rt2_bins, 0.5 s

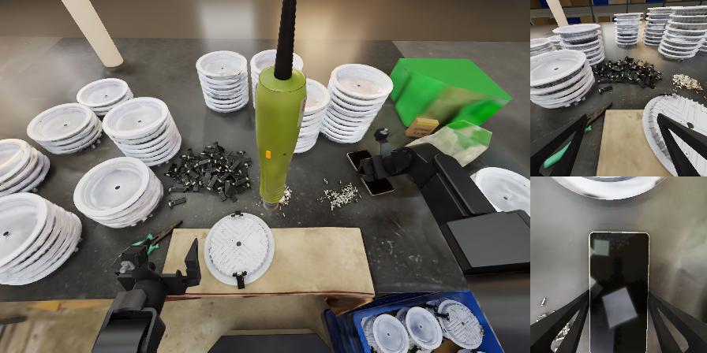R 684 -325 14, 38 10 -92, 23 -97 -1, 80. L 439 229 100, 92 0 -39, -1 -100 -1, 100. Camera 329 35 539, 54 -2 -84, -2 -100 1

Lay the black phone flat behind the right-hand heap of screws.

0 128 128 119 129 128 127 156 128 128 128 128 128 128 2
